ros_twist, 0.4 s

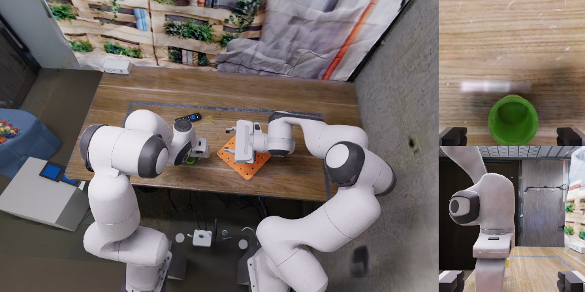R 473 -40 186, 1 100 1, 100 -1 1, 78. L 439 136 58, 0 0 -100, 0 -100 0, 75. Camera -104 -27 1222, 47 2 -88, 7 -100 2

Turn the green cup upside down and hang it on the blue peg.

right_twist: {linear: {x: 0.000, y: 0.000, z: 0.001}, angular: {x: 0.00, y: 0.00, z: 0.00}}
right_gripper: {position: 0.078}
left_twist: {linear: {x: 0.000, y: 0.000, z: 0.000}, angular: {x: 0.00, y: 0.00, z: 0.00}}
left_gripper: {position: 0.078}
